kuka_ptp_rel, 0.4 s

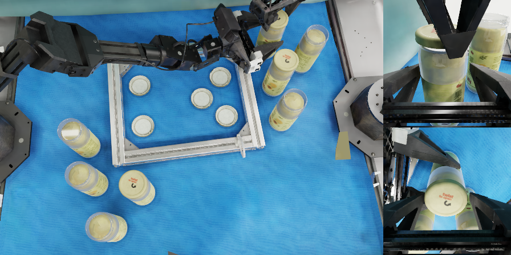R joints -43 -2 24 0 68 14, 218 -229 140, 0 0 -100, 55 -83 0, 62. L joints 17 56 -18 2 -38 -2, 213 -229 88, 28 -96 0, -96 -28 0, 62. Camera -255 -12 784, 32 -1 -95, -6 -100 -1

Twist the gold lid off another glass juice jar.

R: PTP_REL {A1 -0.18, A2 0.14, A3 -0.05, A4 0.02, A5 -0.05, A6 0.04}
R: GRIP(63.2)
L: PTP_REL {A1 -0.10, A2 0.10, A3 -0.04, A4 -0.15, A5 -0.04, A6 0.13}
L: GRIP(63.2)
